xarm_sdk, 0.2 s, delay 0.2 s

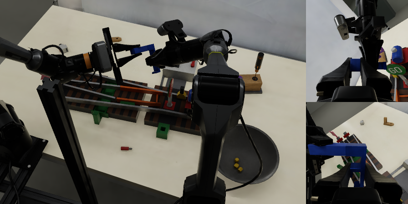R 328 -15 227, 6 81 -59, 86 -34 -38, 24. L 299 24 273, 64 -76 6, -50 -48 -72, 16. Camera -360 -317 960, 57 25 -78, 40 -92 0
right.set_servo_cartesian([328.2, -15.1, 227.1, -147.3, -45.5, 44.0])
right.set_gripper_position(206)
left.set_servo_cartesian([298.8, 24.2, 272.8, -84.9, -44.0, -143.3])
left.set_gripper_position(135)

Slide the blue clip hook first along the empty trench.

right.set_servo_cartesian([328.3, -15.1, 227.1, -147.3, -45.5, 44.0])
right.set_gripper_position(337)
left.set_servo_cartesian([299.4, 25.5, 271.5, -84.9, -44.0, -143.3])
left.set_gripper_position(0)
